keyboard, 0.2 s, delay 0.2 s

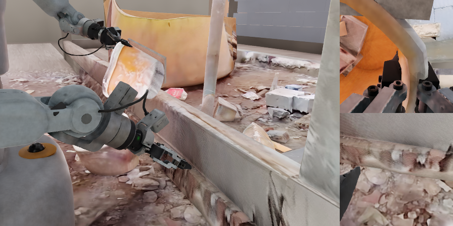R 23 337 626, 66 59 46, 58 0 -82, 92. L -152 116 1124, 85 31 -43, 18 -93 -32, 10. Camera 611, 0 32 95, 100 -1 0

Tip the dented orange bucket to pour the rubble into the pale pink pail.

L> a21 r1 w11 k2 q4 l6 x10
